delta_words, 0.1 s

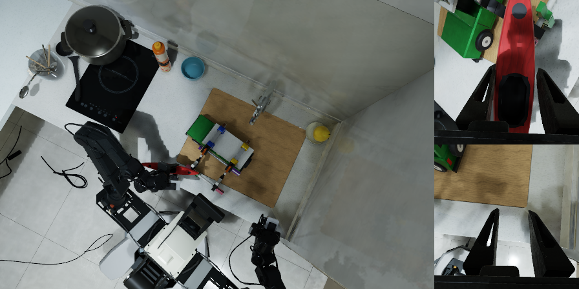R 198 1256 -92, 25 70 67, 93 1 -36, 30. L -165 1314 104, 59 72 36, -11 52 -85, 40. Camera 1458, 1 99 16, 100 -1 0

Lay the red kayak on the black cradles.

R tipaway 0 open 1 L right 30 up 9 near 22 tipaway 3 cw 8 tipright 1 close 40
